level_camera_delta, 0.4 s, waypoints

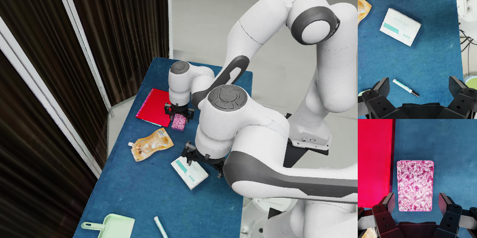R 8 925 647, 0 100 1, 97 0 -24, 64. L 81 662 285, -3 100 0, 92 3 -40, 85. Camera 975, 0 82 57, 100 -1 0

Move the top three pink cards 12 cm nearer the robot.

R498522501499500500499
